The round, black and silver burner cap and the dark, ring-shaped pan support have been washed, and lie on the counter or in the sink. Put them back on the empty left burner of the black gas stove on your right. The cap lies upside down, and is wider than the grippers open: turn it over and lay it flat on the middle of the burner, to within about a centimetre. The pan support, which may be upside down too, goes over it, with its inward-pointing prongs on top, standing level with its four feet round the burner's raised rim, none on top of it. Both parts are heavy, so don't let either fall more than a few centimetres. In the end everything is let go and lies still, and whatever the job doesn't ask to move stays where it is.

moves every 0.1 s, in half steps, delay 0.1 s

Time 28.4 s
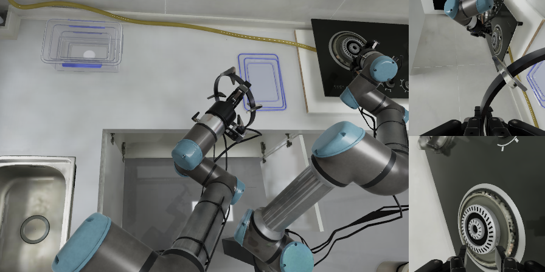C570 R695736427527569567462572442042 L562692357559517579485598490008

R388450412475542604500
R373452400469548610500
R365458393460554611500
R360462389455556609500
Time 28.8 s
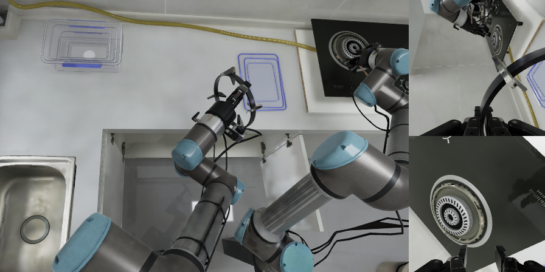C570 R683730417506582558429544445042 L562692357559517579485598490008

R357466386445560606500
R357468386438562602500
R356470384429562596500
R356472384425562591500
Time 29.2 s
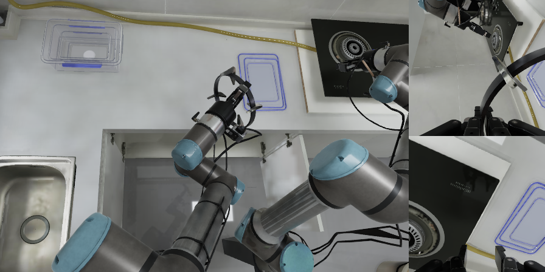C570 R666726404479589541408496461042 L562692357559517579485598490008

R356474384417562584500
R355474385410560579500
R357474386404558573500
R354476387397556567500
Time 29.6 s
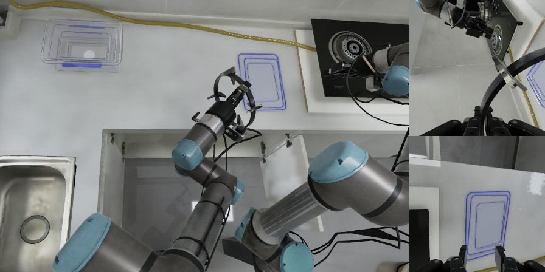C570 R649724390454586519412454494042 L562692357559517579485598490008

R354480387391552560500
R356480388385548554500
R356482388381542546500
R356482388376538541500
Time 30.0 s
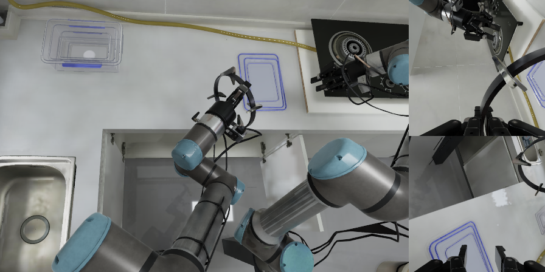C570 R631721376433574496430439537042 L562692357559517579485598490008

R356482388373532531500
R358480391371526526500
R358482391375518521500
R359482393380514517500
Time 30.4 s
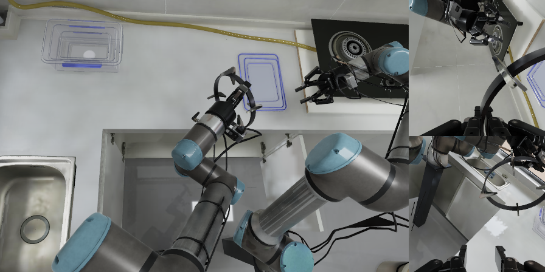C570 R614719362421554472446459574042 L562692357559517579485598490008

R361484398399508510500
R366486402415504507500
R381488415442502504500
R394488426463500502500
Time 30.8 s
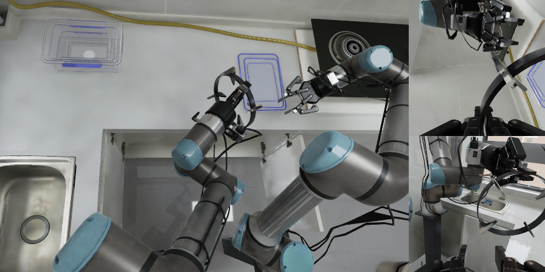C570 R597717350417534456451493587042 L562692357559517579485598490008

R419492445478500501500
R439494461489500501500
R462496476
R477498486
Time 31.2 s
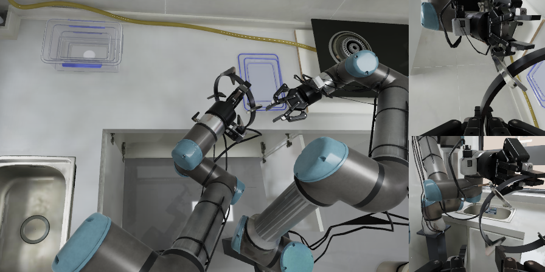C570 R586716342416527453452503587042 L562692357559517579485598490008

R487500494
R494502498
hold
hold
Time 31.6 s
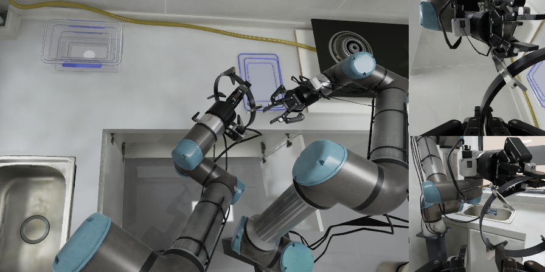C570 R584715341416527453452503587042 L562692357559517579485598490008

hold
R492502497499498502500
R485500495
R468500487500492506500
R452500480499490510500
R436498470498488512500
R426496464497488514500
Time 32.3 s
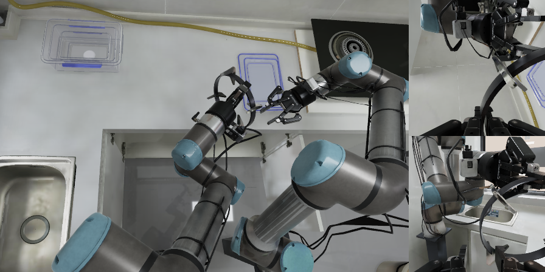C570 R581715340417525451449502586042 L562692357559517579485598490008

R423494459498490512500
R424490457497494508500
R435488461498496506500
R445488464
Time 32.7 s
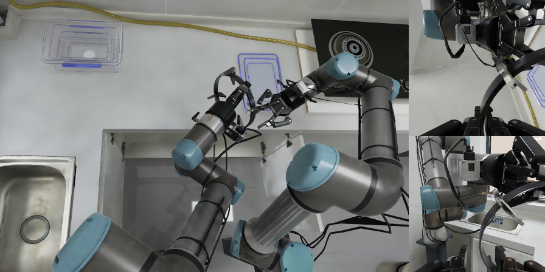C570 R572715335418521447446501584042 L562692357559517579485598490008

R458490473
R470492482
R481496487
R490498492
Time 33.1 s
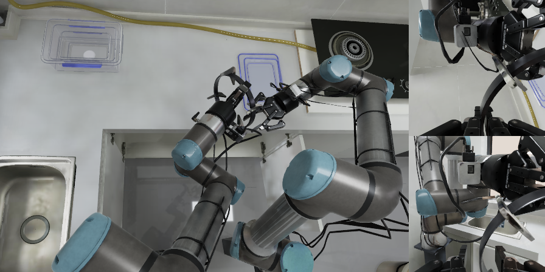C570 R567714332418520446445501584042 L562692357559517579485598490008

R495498496
hold
hold
hold
R498500499500500500460
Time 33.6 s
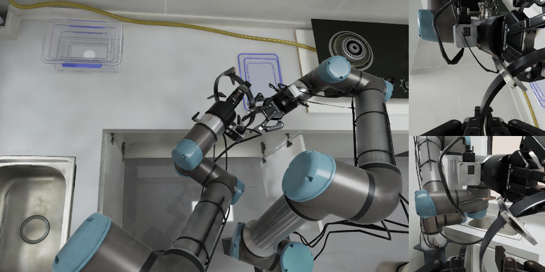C570 R566713331418520446445501584042 L562692357559517579485598490008

R498500499500500500460
R500500500500500500460
hold
R500500500500500500465
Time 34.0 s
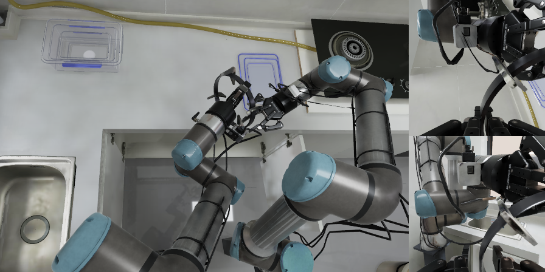C570 R566713331418520446445501584028 L562692357559517579485598490008

R500500500500500500480
R501500498500498500492
R501500498500498500492
R501500498500500500492 L497500501500500500532
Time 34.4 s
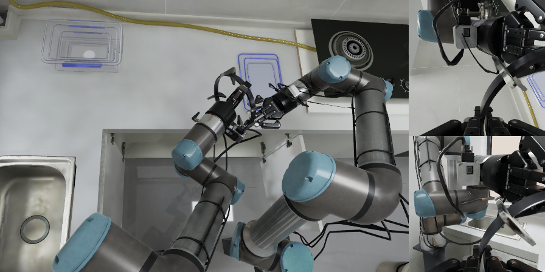C570 R565713331418520446446500584009 L563692357559517579485598490008

L497498501500500500532
L497500501500500500532
L496500501500500500532
L491498495500500500524
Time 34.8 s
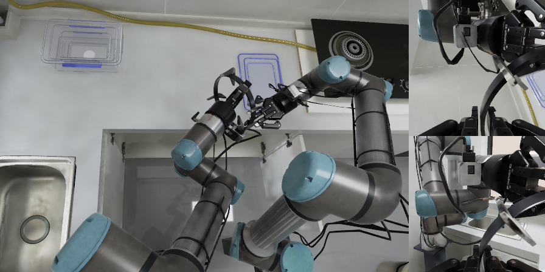C570 R565713331418520446445501584009 L562692357559517579485598490023

L484498490500500500509
L467494478
L452492467
L431488454
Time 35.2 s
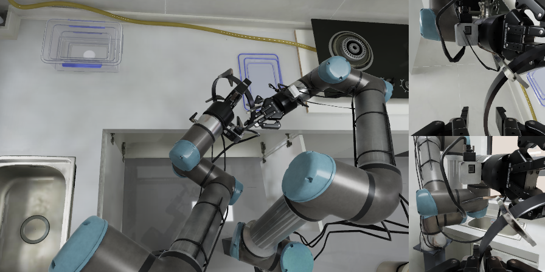C570 R565713331418520446445501584009 L560691356559516579485598491039

L414486441
L405484436
L402484433
L417486445
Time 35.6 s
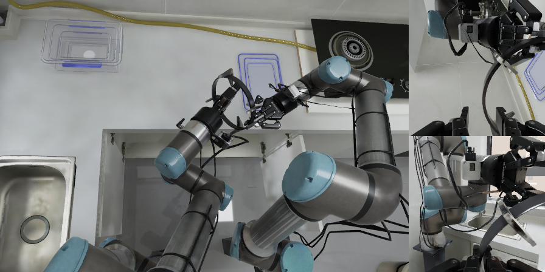C570 R565713331418520447446501584009 L550689350559516579485598491040

L433490454
L456494468
L475498481
L487502489
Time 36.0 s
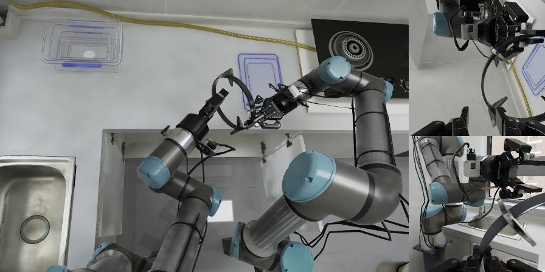C570 R565713331418520447446501584009 L542687344559516579485598491040

L494504494
L499504497
L501504498
hold
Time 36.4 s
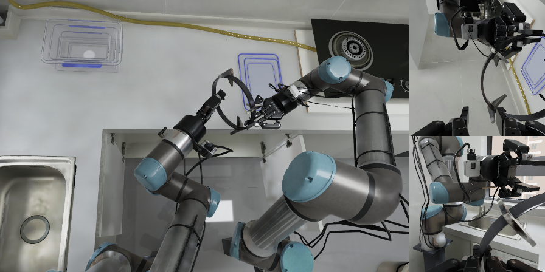C570 R566713331418520446446500584009 L540687343559516579485598490040

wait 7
R509502505503500497492
R518502510506500496492
R545504528513502487492
R571506545519504481492
R610508569529508470492
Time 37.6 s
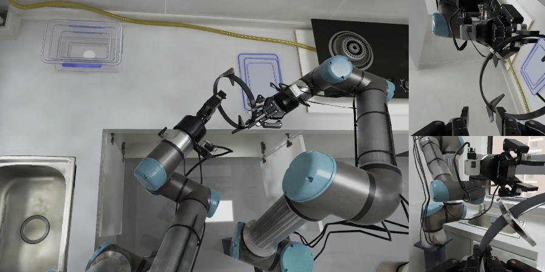C570 R568714332418522447446500584009 L541687343559517579485598490040

R639510587536510462492
R666510603543510453492
R682512612548512451492
R692512618550512447492
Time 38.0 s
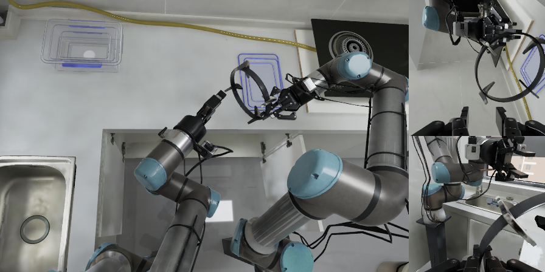C570 R583715342421541454448496585009 L541687343559517579485598490040

R697514622552512446492
R701514625551510443492
R702514626551510443492
R702516627551510443492
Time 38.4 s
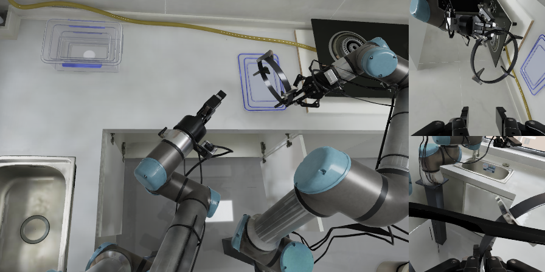C570 R605717356431566469450489586009 L541687343559517579485598490040

R704518628551510443492
R704518628549508443492
R704518628549508443492
R704518628548508440492
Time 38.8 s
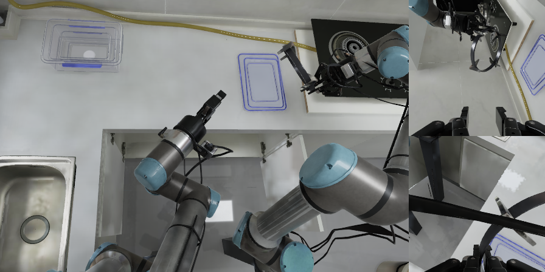C570 R629720371449585487449482584009 L541687343559517579485598490040

R704518628548508440492
R704520628548508440492
R704520628548508440492
R702522627546506439492
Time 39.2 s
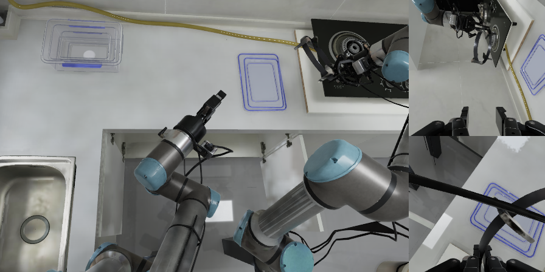C570 R654722387471595506447479582008 L541687343559517579485598490040

R702524626544506439493
R701526625543506441493
R701528623541506442493
R697532622534506450493
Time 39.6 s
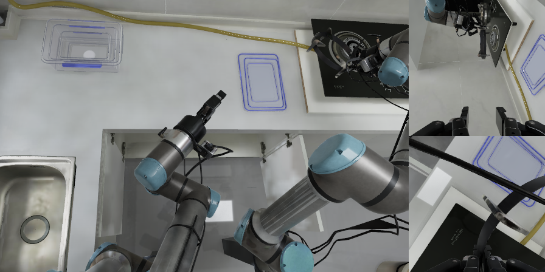C570 R678725402496597525443477579008 L541687343559517579485598490040

R694536619529506457493
R682538612521504469493
R669544606515504480493
R643544589508502488493
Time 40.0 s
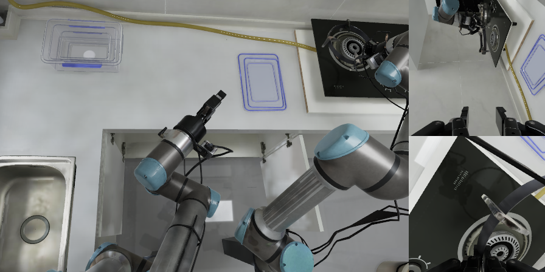C570 R701730417514592536441478577008 L541687343559517579485598490040

R620544575504502493493
R590536554
R564530536
R539518522
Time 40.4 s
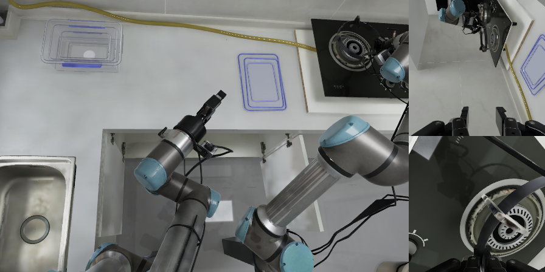C570 R715735426517591539440478577008 L541687343559517579485598490040

R523510512
R515504507
R509502503
R506500502
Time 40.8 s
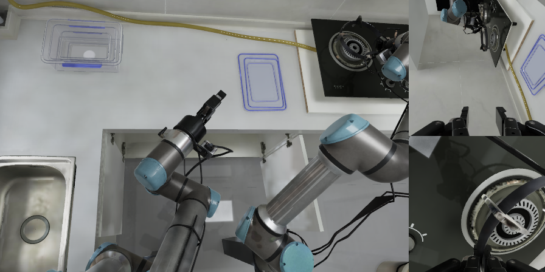C570 R719737428518591539440479577008 L541687343559517579485598490040

hold
hold
hold
hold
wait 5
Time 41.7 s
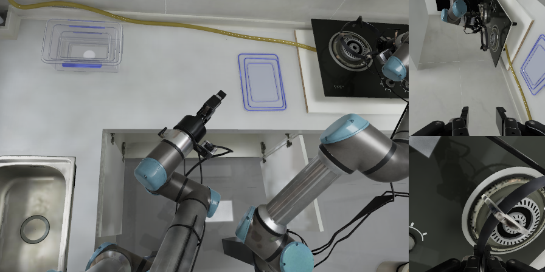C570 R719738429518591539440479577008 L541687343559517579485598490040

R500496500
R500496500
hold
hold
hold
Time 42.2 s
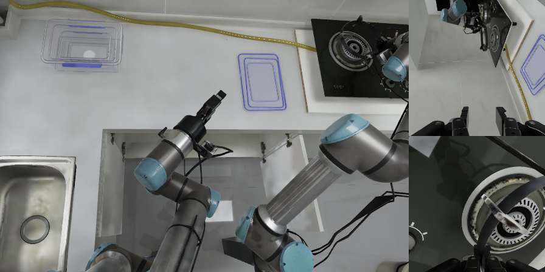C570 R720737429518590539441479577008 L541687343559517579485598490040

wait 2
R502506501
R503512503503500499493
R508526507505500497493
R513542513508500496493
R514556515510500497493
R516570516510500497493
R513574513507500498493
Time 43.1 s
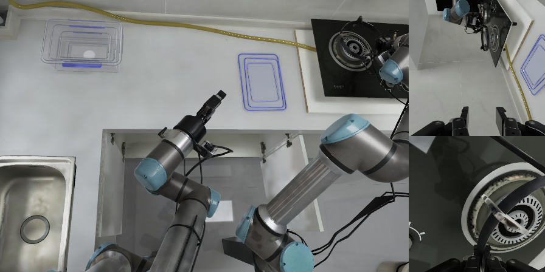C570 R721740430519589542440477577008 L541687343559517579485598490040

R509572510
R506564506
R503554503
R501542503502500501519
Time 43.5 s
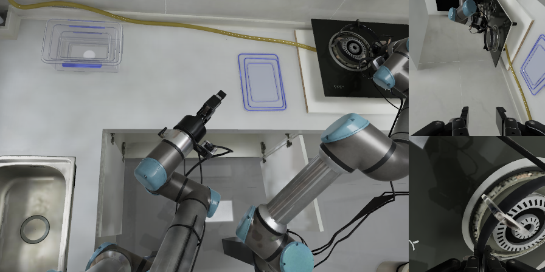C570 R722748431520588544440476576008 L541687343559517579485598490040

R500534500500500500519
R500524500500500500519
R500518500500500500519
R500512500499500502517
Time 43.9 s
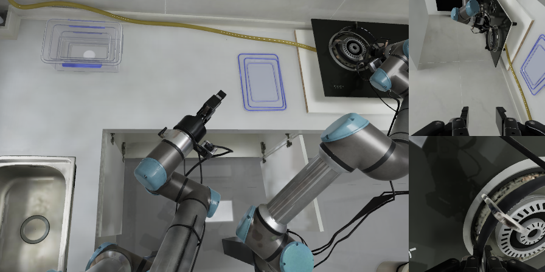C570 R722751431520587545440475576017 L541687343559517579485598490040

R498508499
R498494499
R499478497
R501446498
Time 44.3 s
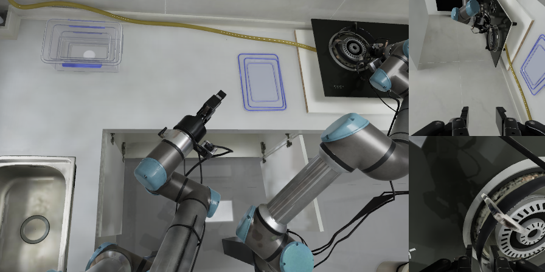C570 R722751431520587545440475576026 L541687343559517579485598490040

R501418498
R500396500
R500386500
R498402499
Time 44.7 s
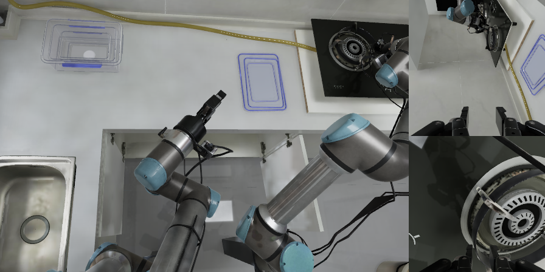C570 R722742431520587544440475576026 L541687343559517579485598490040

R498418499
R498446499
R498468499
R498484499
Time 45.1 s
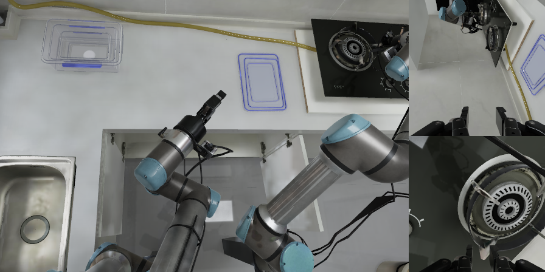C570 R722732431520587544440475576026 L541687343559517579485598490040

R498494499
hold
hold
R500504500
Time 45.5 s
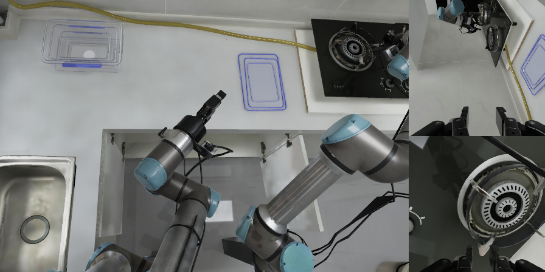C570 R722730431520588544440475576026 L541687343559517579485598490040

R500504500
R500504500
R500504500
R500504500
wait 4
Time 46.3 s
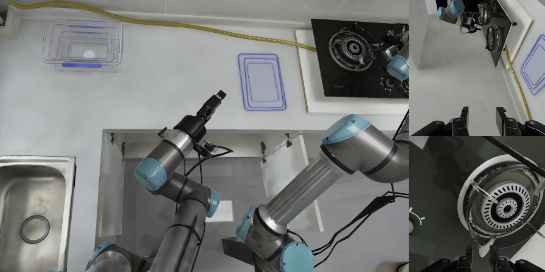C570 R722730431520588544440475576026 L541687343559517579485598490040

hold
hold
hold
hold
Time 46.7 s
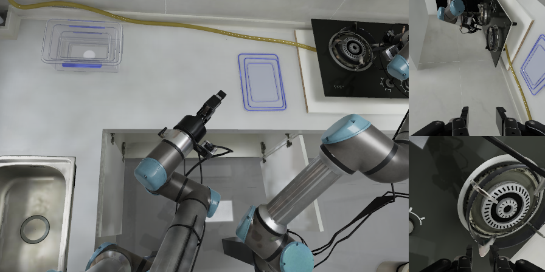C570 R722730431520588544440475576026 L541687343559517579485598490040

hold
hold
hold
hold
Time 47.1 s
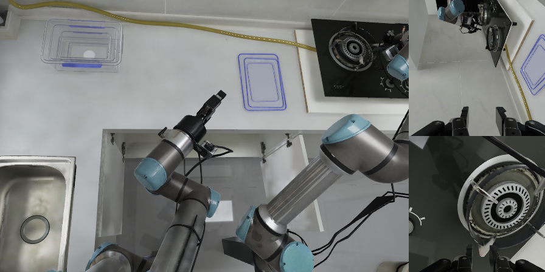C570 R722730431520588544440475576026 L541687343559517579485598490040

hold
hold
hold
hold
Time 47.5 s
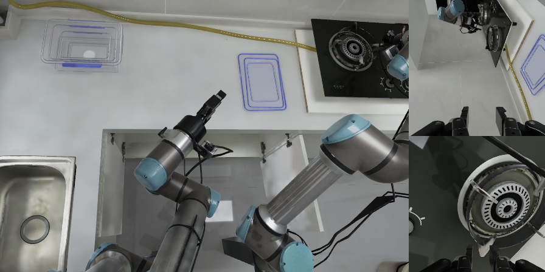C570 R722730431520588544440475576026 L541687343559517579485598490040

done
